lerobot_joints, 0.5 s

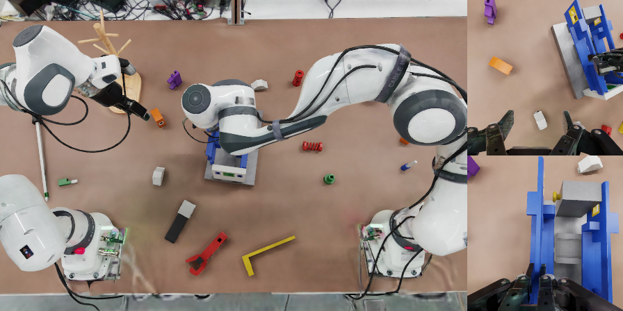R joints 27 43 50 -91 -53 114 98, 338 86 155, 25 -5 -97, -8 -100 3, 9. L joints -52 -36 28 -156 -3 133 4, 332 318 269, 0 -34 -94, -47 -83 31, 70. Camera -86 22 1039, 34 0 -94, -1 -100 0
{"right_j1.pos": 26.6, "right_j2.pos": 42.7, "right_j3.pos": 49.6, "right_j4.pos": -91.1, "right_j5.pos": -53.3, "right_j6.pos": 114.4, "right_j7.pos": 98.4, "right_grip.pos": 11, "left_j1.pos": -51.5, "left_j2.pos": -36.2, "left_j3.pos": 28.1, "left_j4.pos": -156.1, "left_j5.pos": -3.5, "left_j6.pos": 132.9, "left_j7.pos": 3.6, "left_grip.pos": 82}

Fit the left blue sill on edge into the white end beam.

{"right_j1.pos": 26.4, "right_j2.pos": 43.6, "right_j3.pos": 48.2, "right_j4.pos": -93.2, "right_j5.pos": -54.6, "right_j6.pos": 117.9, "right_j7.pos": 102.9, "right_grip.pos": 0, "left_j1.pos": -51.5, "left_j2.pos": -36.2, "left_j3.pos": 28.1, "left_j4.pos": -156.1, "left_j5.pos": -3.5, "left_j6.pos": 132.9, "left_j7.pos": 3.6, "left_grip.pos": 82}
